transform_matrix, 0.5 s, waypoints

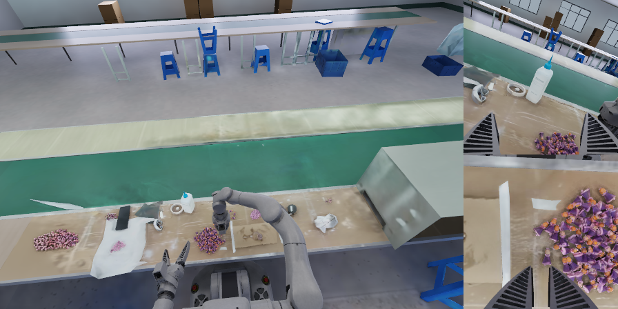R 504 19 41, 1 1 -100, -4 100 1, 22. L 357 248 209, 93 -3 -35, 10 -93 34, 119. Camera -69 -30 1291, 70 -4 -72, -9 -100 -3
right matrix: -0.999 -0.037 0.014 0.504 -0.037 0.999 0.006 0.019 -0.014 0.006 -1.000 0.041; gripper: 0.022
left matrix: 0.340 0.101 0.935 0.357 0.356 -0.934 -0.029 0.248 0.870 0.343 -0.353 0.209; gripper: 0.119

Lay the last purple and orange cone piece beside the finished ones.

right matrix: -0.998 -0.070 0.006 0.494 -0.070 0.998 0.005 0.027 -0.006 0.004 -1.000 0.036
